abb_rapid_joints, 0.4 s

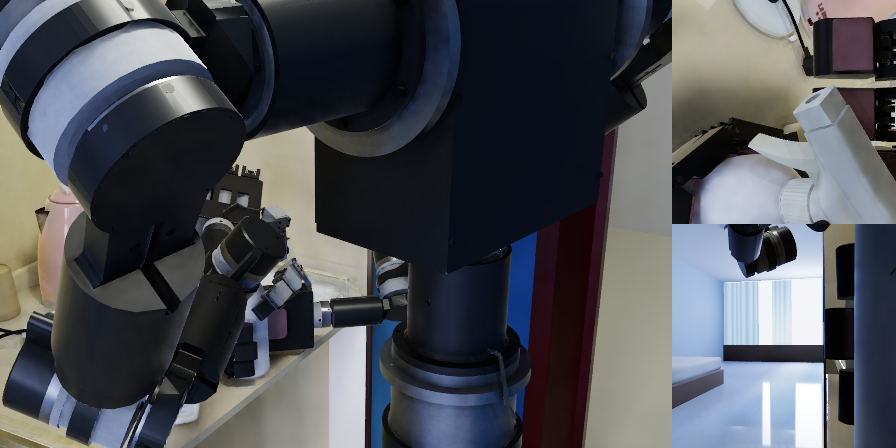R joints 139 -98 -159 6 7 -61 128, 479 -51 111, 6 66 75, 16 73 -66, 12, tips -24 93 158, -25 111 140, -33 129 115, -27 152 92. L joints 55 100 145 67 107 -11 65, 529 -94 207, -6 -90 -42, -100 7 0, 13, tips -20 -100 155, -26 -128 146, -39 -130 108, -40 -146 81. Torso joints 59. Base. Camera -516 817 757, 64 -69 -34, -73 -68 0
T_ROB_R: MoveAbsJ [138.7,-97.9,-158.8,5.7,7.2,-61.2,128.5], vmax, fine, tool0;
T_ROB_R: g_MoveTo 12.1;
T_ROB_R: Set_thumb [-23.9,93.0,158.2];
T_ROB_R: Set_index [-25.2,111.2,140.5];
T_ROB_R: Set_middle [-32.6,129.2,115.1];
T_ROB_R: Set_ring [-27.5,151.6,92.5];
T_ROB_L: MoveAbsJ [54.5,100.1,145.1,66.9,106.6,-10.6,65.1], vmax, fine, tool0;
T_ROB_L: g_MoveTo 13.0;
T_ROB_L: Set_thumb [-19.6,-99.5,155.3];
T_ROB_L: Set_index [-25.8,-128.0,145.6];
T_ROB_L: Set_middle [-38.5,-130.2,108.3];
T_ROB_L: Set_ring [-39.7,-146.0,81.4];
Set_torso [59.0];
Set_base [0.0,0.0,0.0];

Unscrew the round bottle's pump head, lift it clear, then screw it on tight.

T_ROB_R: MoveAbsJ [135.6,-99.4,-154.2,7.6,12.5,-59.2,119.9], vmax, fine, tool0;
T_ROB_R: g_MoveTo 10.7;
T_ROB_R: Set_thumb [-23.9,92.9,158.4];
T_ROB_R: Set_index [-25.3,111.2,140.4];
T_ROB_R: Set_middle [-32.3,129.0,114.9];
T_ROB_R: Set_ring [-27.7,151.9,92.7];
T_ROB_L: MoveAbsJ [55.2,101.5,145.6,64.3,105.9,-13.4,67.0], vmax, fine, tool0;
T_ROB_L: g_MoveTo 11.5;
T_ROB_L: Set_thumb [-19.8,-99.9,154.3];
T_ROB_L: Set_index [-24.8,-128.1,145.5];
T_ROB_L: Set_middle [-39.0,-129.4,107.7];
T_ROB_L: Set_ring [-39.7,-146.0,81.3];
Set_torso [72.3];
Set_base [-0.1,-0.2,0.0];
